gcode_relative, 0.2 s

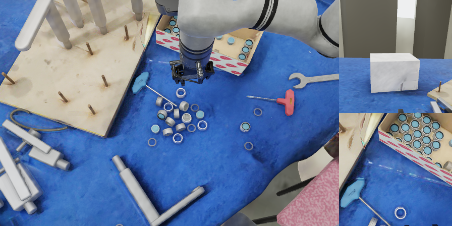R 415 -239 98, 9 -12 -99, -61 -79 5, 34. L 425 333 203, 93 -25 -27, -25 -97 4, 63. Camera 216 35 742, 26 -26 -93, -71 -70 0

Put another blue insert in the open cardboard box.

T1 G91 G1 X-4.1 Y27.4 Z-5.8 A0.9 B0.7 C4.9 S34.7
